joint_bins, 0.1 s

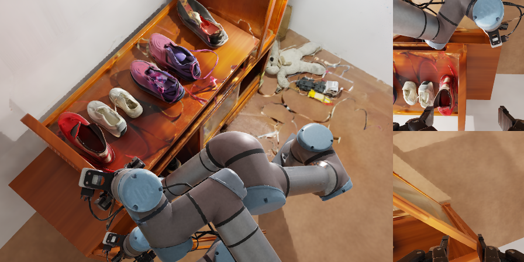R joints 146 -40 89 -163 -92 65, 331 463 511, 26 30 -92, 10 94 34, 41. L joints 72 -127 111 -102 -82 -15, 367 311 1001, 49 -1 -87, 0 100 -1, 88. Camera 45 376 1871, 25 -33 -91, -79 -61 0

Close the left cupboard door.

133 135 122 138 119 134 117 128 128 128 128 128 128 255
